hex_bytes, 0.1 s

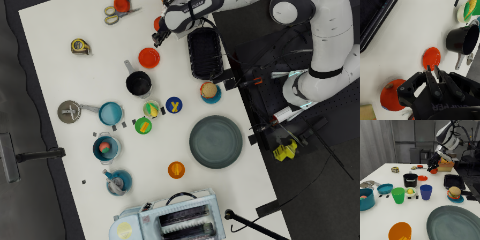R -101 1292 460, -38 84 -38, -60 -54 -59, 18. Camera 1369, 0 100 8, 100 0 0

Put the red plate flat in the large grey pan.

8057BA871800800800CC3
